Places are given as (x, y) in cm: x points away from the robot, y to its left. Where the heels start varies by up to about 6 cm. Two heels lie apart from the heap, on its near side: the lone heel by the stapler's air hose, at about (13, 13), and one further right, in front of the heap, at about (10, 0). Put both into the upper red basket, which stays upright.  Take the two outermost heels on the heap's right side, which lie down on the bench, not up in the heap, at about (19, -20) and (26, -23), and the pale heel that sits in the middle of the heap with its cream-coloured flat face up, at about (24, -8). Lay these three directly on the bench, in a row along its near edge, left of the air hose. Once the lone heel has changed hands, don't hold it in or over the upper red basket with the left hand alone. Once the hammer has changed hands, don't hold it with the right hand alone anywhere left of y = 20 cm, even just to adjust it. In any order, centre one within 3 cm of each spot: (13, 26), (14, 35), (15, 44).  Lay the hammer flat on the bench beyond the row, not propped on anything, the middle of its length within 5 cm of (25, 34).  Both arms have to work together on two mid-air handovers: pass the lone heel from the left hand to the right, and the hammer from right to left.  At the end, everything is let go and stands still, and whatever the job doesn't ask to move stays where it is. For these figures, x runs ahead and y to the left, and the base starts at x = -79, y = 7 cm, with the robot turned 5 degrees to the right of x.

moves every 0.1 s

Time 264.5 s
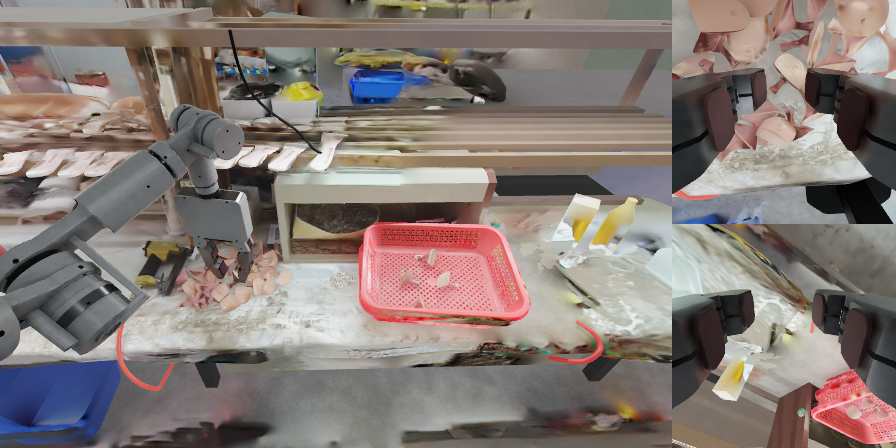C536 R694620342502593537416521450073e687588261 L429662409497599510599504485055e400579328 E500537

hold
hold
hold
hold
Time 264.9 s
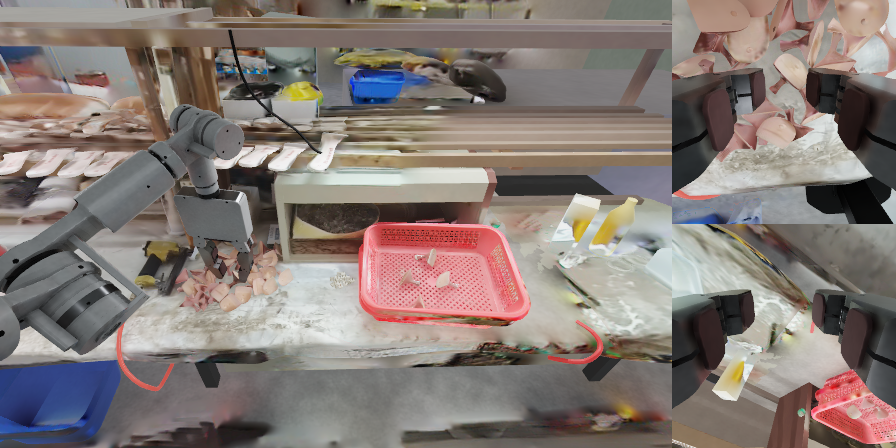C536 R694620342502593537416521450073e687588261 L429662409497599510599504485056e400579328 E500537

hold
hold
hold
hold
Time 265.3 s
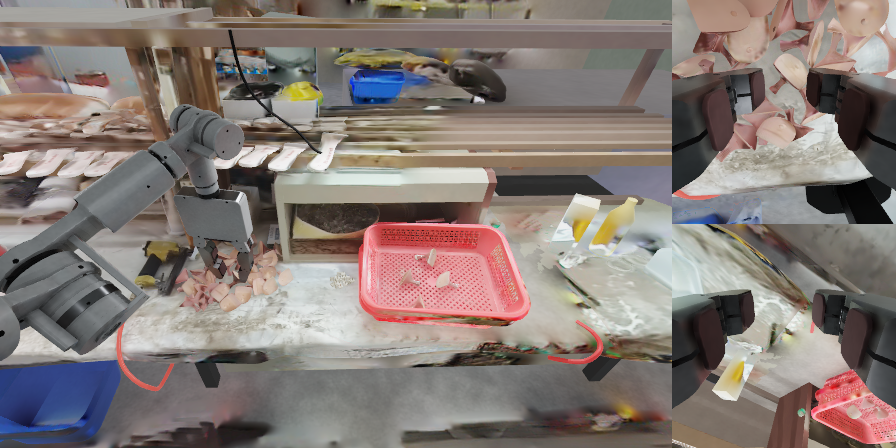C536 R694620342502593537416521450073e687588261 L429662409497599510599504485056e400579328 E500537

hold
hold
hold
hold
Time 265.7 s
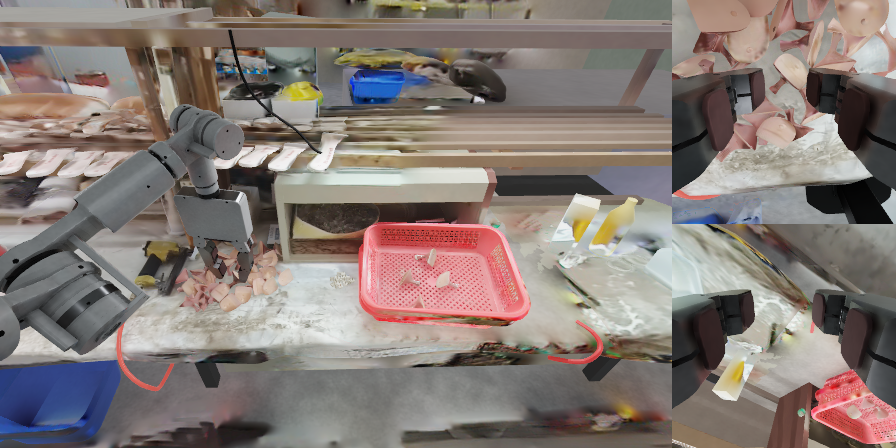C536 R694620342502593537416521450073e687588261 L429662409497599510599504485055e400579328 E500537

hold
hold
hold
hold
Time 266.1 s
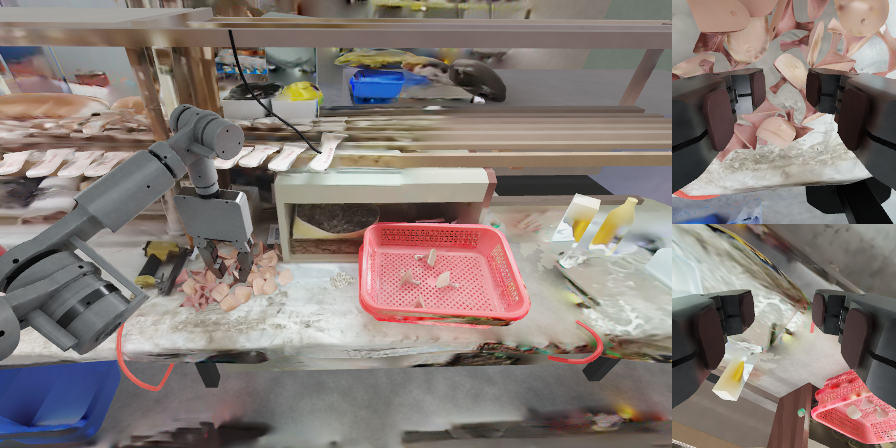C536 R694620342502593537416521450073e687588261 L429662409497599510599504485054e400579328 E500537

hold
hold
hold
hold
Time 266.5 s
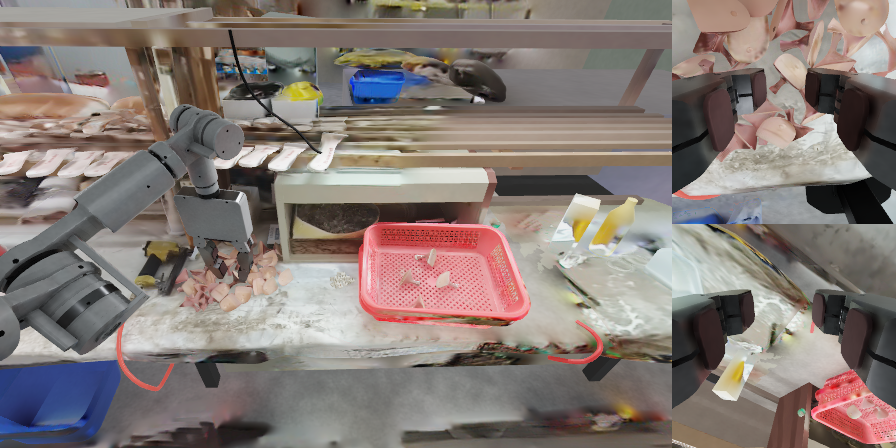C536 R694620342502593537416521450073e687588261 L429662409497599510599504485054e400579328 E500537

hold
hold
hold
hold
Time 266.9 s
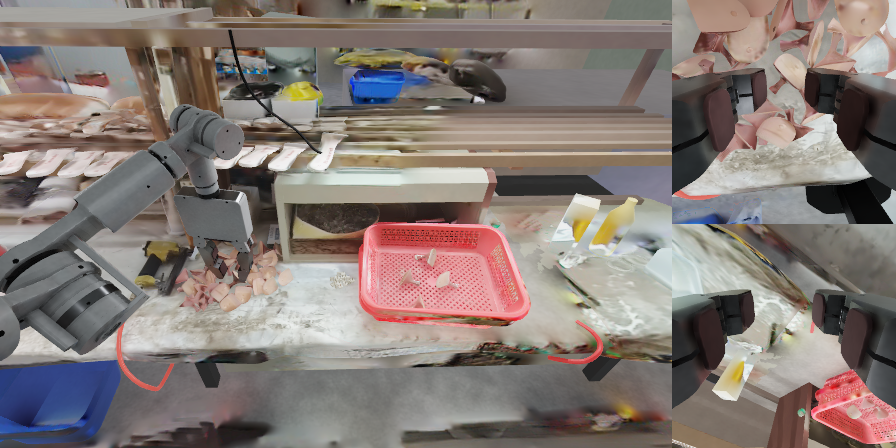C536 R694620342502593537416521450073e687588261 L429662409497599510599504485054e400579328 E500537

hold
hold
hold
hold
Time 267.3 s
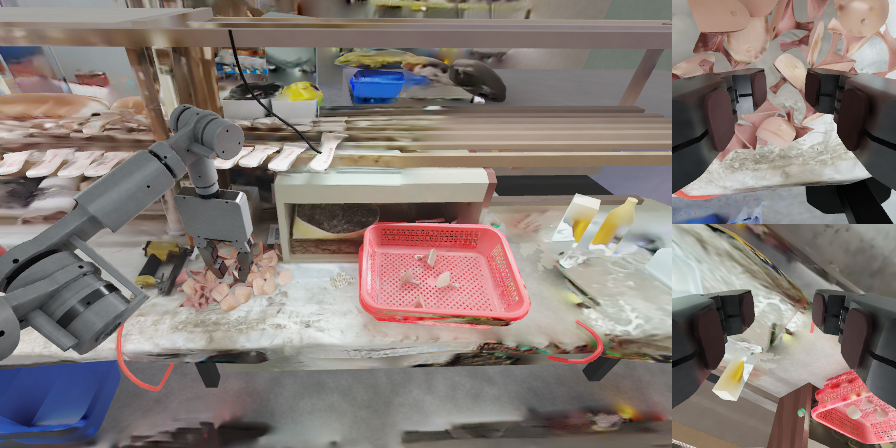C536 R694620342502593537416521450073e687588261 L429662409497599510599504485055e400579328 E500537

hold
hold
hold
hold
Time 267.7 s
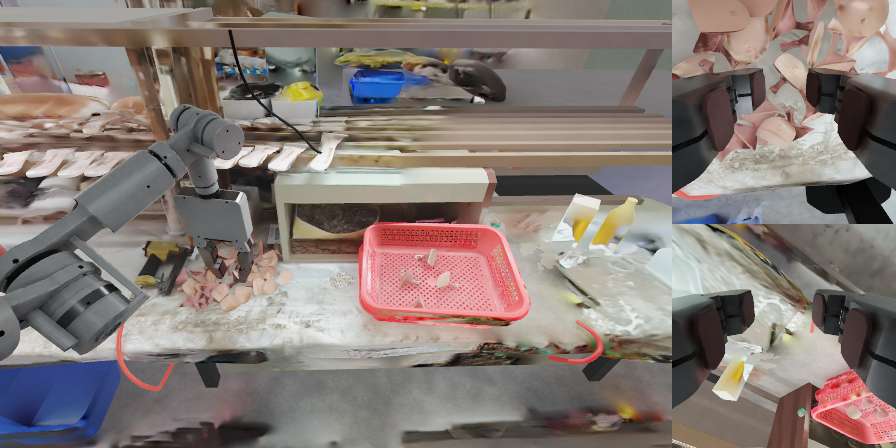C536 R694620342502593537416521450073e687588261 L429662409497599510599504485056e400579328 E500537

hold
hold
hold
hold
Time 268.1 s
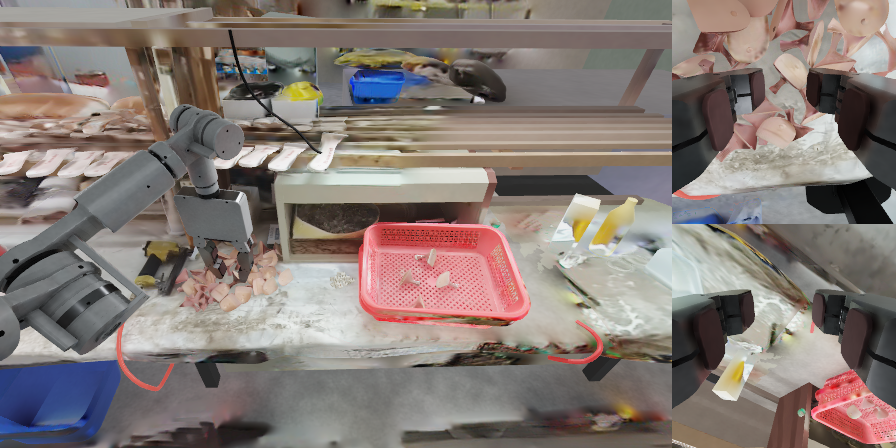C536 R694620342502593537416521450073e687588261 L429662409497599510599504485056e400579328 E500537

hold
hold
hold
hold
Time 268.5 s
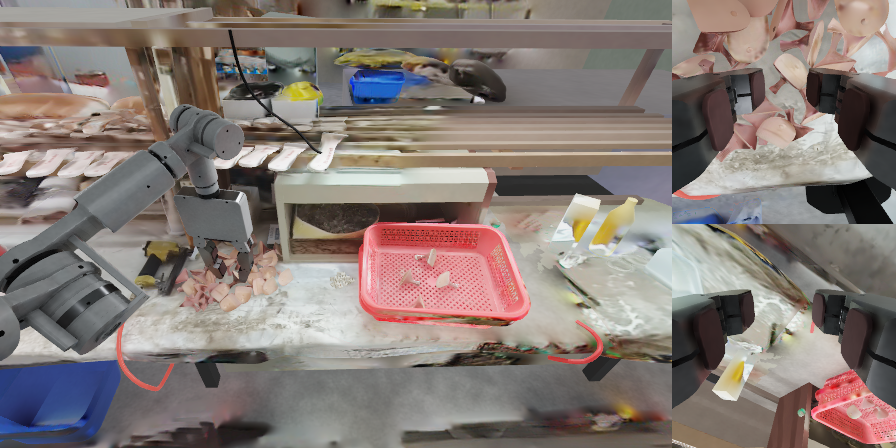C536 R694620342502593537416521450073e687588261 L429662409497599510599504485055e400579328 E500537

hold
hold
hold
hold
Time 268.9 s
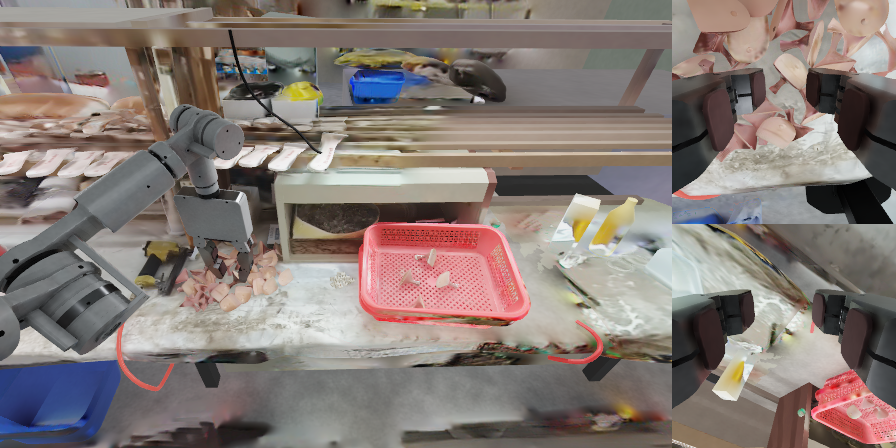C536 R694620342502593537416521450073e687588261 L429662409497599510599504485054e400579328 E500537

hold
hold
hold
hold
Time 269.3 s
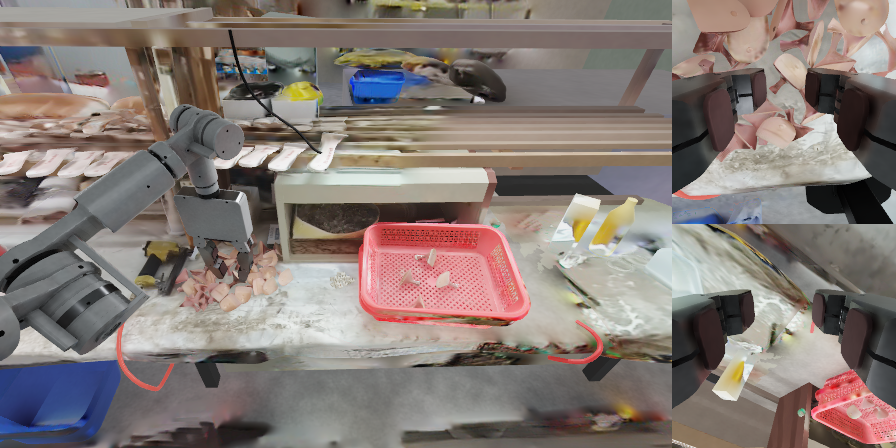C536 R694620342502593537416521450073e687588261 L429662409497599510599504485054e400579328 E500537

hold
hold
hold
hold
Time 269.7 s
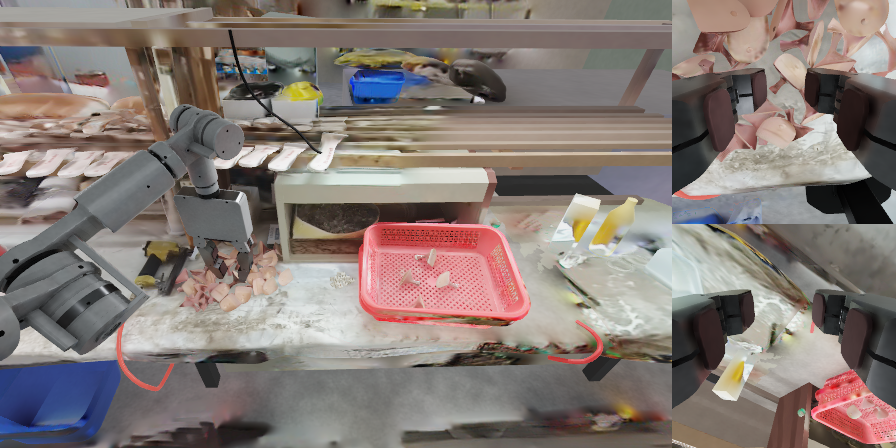C536 R694620342502593537416521450073e687588261 L429662409497599510599504485054e400579328 E500537

hold
hold
hold
hold
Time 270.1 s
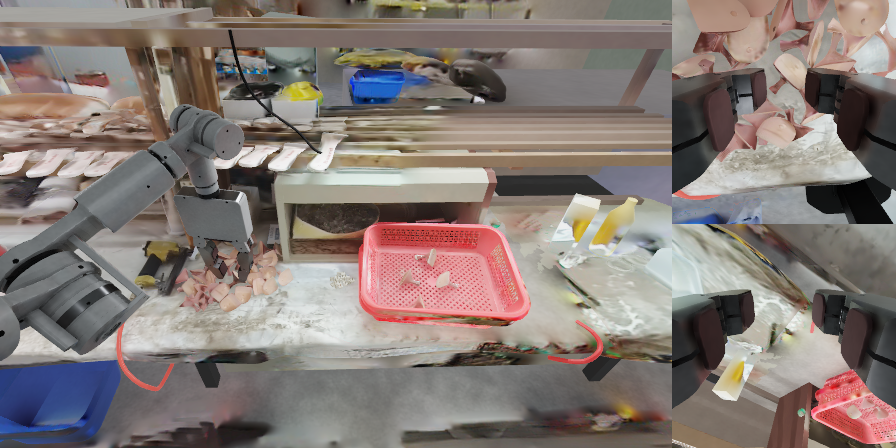C536 R694620342502593537416521450073e687588261 L429662409497599510599504485055e400579328 E500537

hold
hold
hold
hold
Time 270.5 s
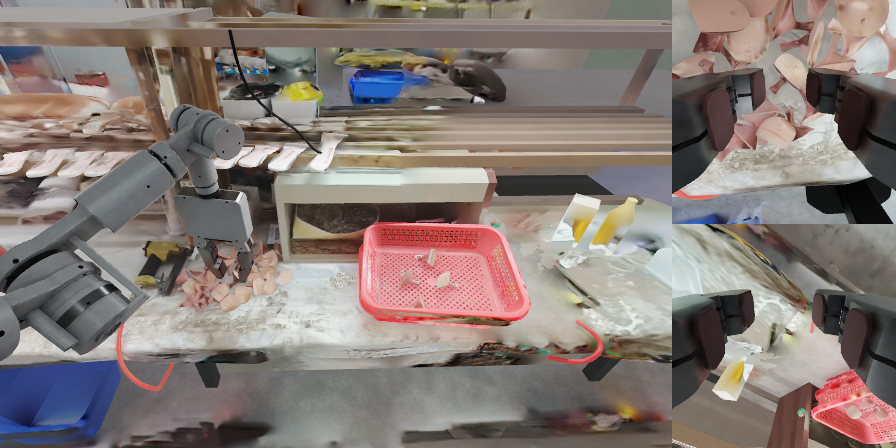C536 R694620342502593537416521450073e687588261 L429662409497599510599504485056e400579328 E500537

hold
hold
hold
hold
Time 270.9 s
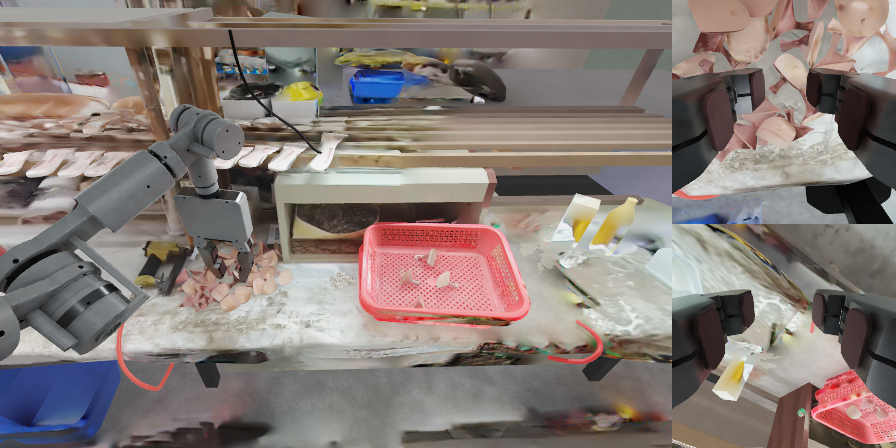C536 R694620342502593537416521450073e687588261 L429662409497599510599504485056e400579328 E500537

hold
hold
hold
hold
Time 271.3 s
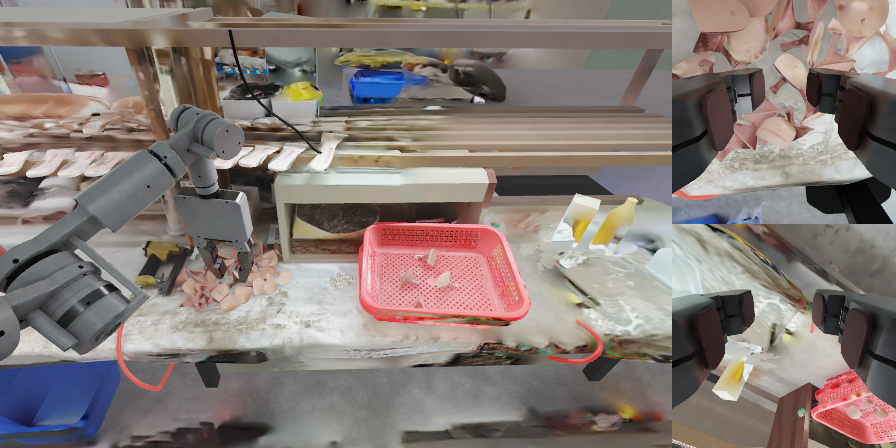C536 R694620342502593537416521450073e687588261 L429662409497599510599504485055e400579328 E500537

hold
hold
hold
hold
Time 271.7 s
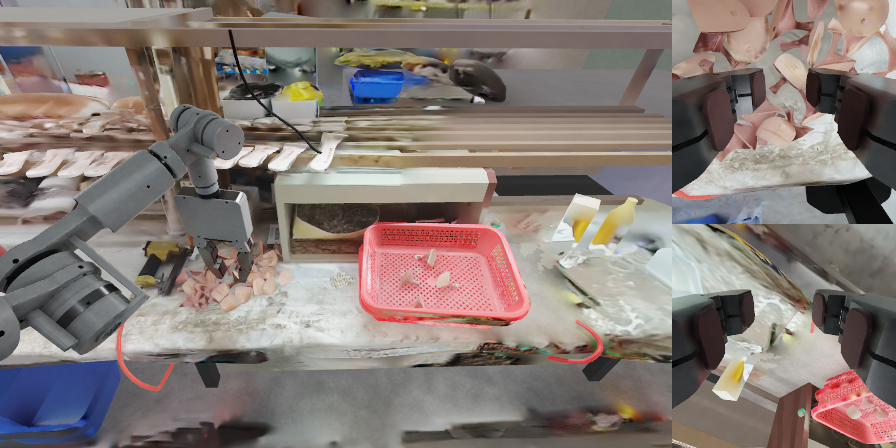C536 R694620342502593537416521450073e687588261 L429662409497599510599504485054e400579328 E500537

hold
hold
hold
hold
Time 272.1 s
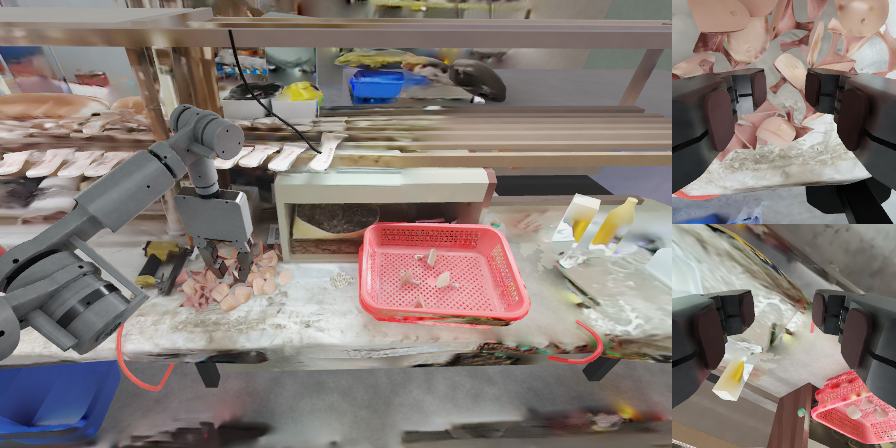C536 R694620342502593537416521450073e687588261 L429662409497599510599504485054e400579328 E500537

hold
hold
hold
hold
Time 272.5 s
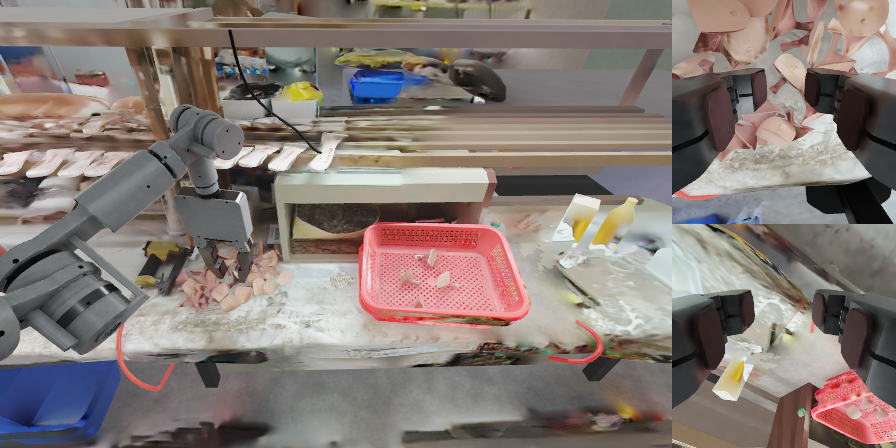C536 R694620342502593537416521450073e687588261 L429662409497599510599504485054e400579328 E500537

hold
hold
hold
hold
